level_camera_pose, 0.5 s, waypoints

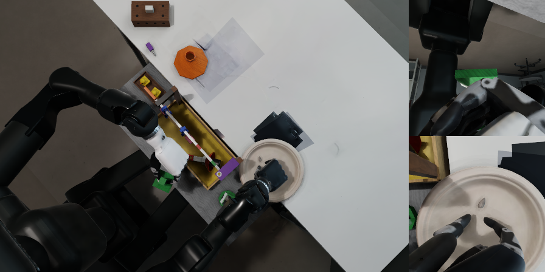R 198 1073 6, -11 98 18, 78 -2 63, 19, tips -11 88 177, -15 129 188, -23 87 125, -40 84 125, -57 84 116. L -120 934 -42, -34 60 -72, 90 -2 -44, 16, tips 21 100 168, 22 144 173, 26 104 118, 46 107 114, 62 108 107. Camera 1102, 0 100 10, 100 0 0
R550768252489598518578498563019t500500500i500500500m500500500r500500500l500500500 L470734240466560428590498456016t500500500i500500500m500500500r500500500l500500500

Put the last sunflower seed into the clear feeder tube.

R548775258488597519577498563013i500499500 L470734240466560428590498456000t500499500i500499500
